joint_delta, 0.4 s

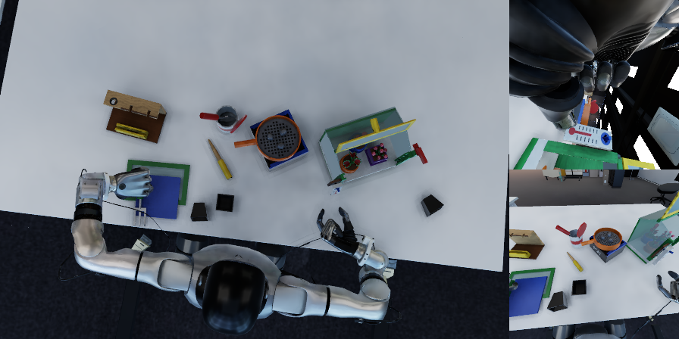R joints -11 -85 81 10 -85 80 -80, 219 -207 62, 95 29 7, 29 -96 3, 36, tips -13 -73 135, -13 -121 132, 0 -81 80, 14 -82 76, 29 -85 72. L joints -1 92 -28 14 97 -41 74, 198 295 29, 29 2 -96, 12 -99 2, 14, tips -5 78 131, -9 106 130, -1 80 80, 14 84 74, 31 84 74. Camera 85 -33 1461, 14 3 -99, 20 -98 0

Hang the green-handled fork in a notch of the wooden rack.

R500500500500500500500505t500499500i500501500 L668575567512356728581486r500500500
